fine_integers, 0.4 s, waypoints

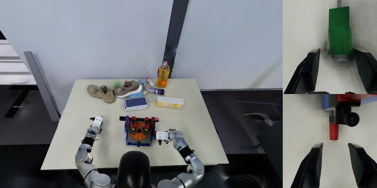R 355 -173 60, 34 27 -90, 93 4 36, 33. L 405 306 18, 62 14 -77, -10 -96 -25, 46. Camera -84 -17 987, 66 2 -75, 7 -100 3
35478,-17273,6048,20216,22144,6763,3330,40536,30585,1761,-27634,2615,-9392,4558

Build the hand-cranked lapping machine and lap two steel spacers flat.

35517,-17307,6014,20224,22230,6820,3390,41406,30610,2830,-27366,2716,-9875,40
